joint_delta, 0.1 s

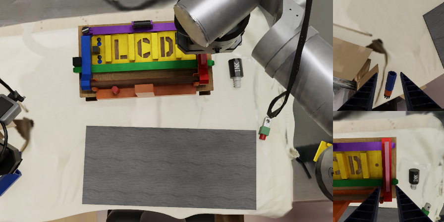R joints -89 -25 77 -45 -85 76 -52, 499 -100 111, 12 -4 -99, 5 -100 5, 32. L joints -72 89 -91 -123 73 56 63, 287 322 97, 9 2 -100, -52 -85 -6, 48. Camera 304 1 749, 10 -3 -100, 0 -100 3

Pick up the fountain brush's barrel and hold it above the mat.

R500500500500500500500499 L519524485475472482516500
